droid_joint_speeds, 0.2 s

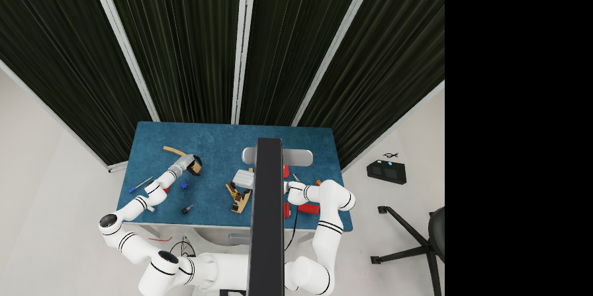R joints 74 -73 -1 -87 -100 32 21, 376 -26 121, -26 10 -96, 40 92 -1, 43, tips -10 70 133, -8 134 140, -15 90 84, -33 89 79, -52 94 76. L joints -28 -84 -52 -83 -39 12 106, 474 179 130, -14 -69 -71, 99 -3 -17, 55, tips -7 56 137, -6 131 145, 5 84 86, 23 85 82, 42 91 79. Camera -11 51 1268, 48 1 -88, 4 -100 1

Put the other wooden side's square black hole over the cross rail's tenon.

[0.00, 0.00, 0.00, 0.00, 0.00, 0.00, 0.00, 0.52, 0.000, 0.000, 0.000, 0.000, 0.000, 0.000, 0.000, 0.000, 0.000, 0.000, 0.000, 0.000, 0.000, 0.000, 0.000, -0.10, 0.06, -0.12, 0.04, 0.14, 0.43, -0.02, 0.38, 0.000, 0.000, 0.000, 0.000, 0.000, 0.000, 0.000, 0.000, 0.000, 0.000, 0.000, 0.000, 0.000, 0.000, 0.000]
